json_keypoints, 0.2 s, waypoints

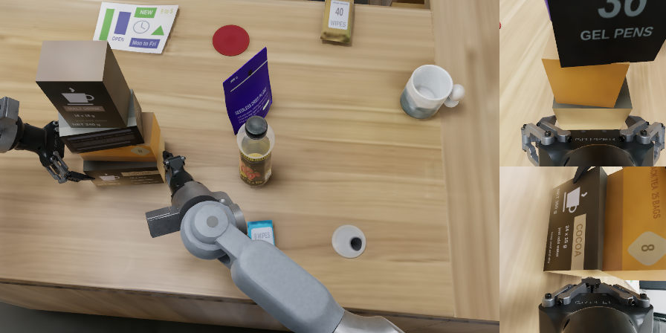R 497 220 58, 70 45 -56, 57 13 81, 0. L 483 366 51, 10 -65 -75, -99 -16 0, 102. Camera 97 7 1017, 37 3 -93, 8 -100 0
{"right": {"points": [413.7, 166.0, 125.1, 491.5, 218.4, 49.7, 502.9, 221.1, 65.9]}, "left": {"points": [470.1, 443.9, 141.8, 422.6, 356.5, 51.1, 542.8, 375.8, 51.2]}}

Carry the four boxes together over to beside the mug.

{"right": {"points": [413.4, 167.9, 125.0, 491.3, 220.4, 49.7, 502.7, 223.1, 65.9]}, "left": {"points": [470.3, 435.9, 141.7, 423.2, 348.3, 51.0, 543.4, 368.1, 51.4]}}
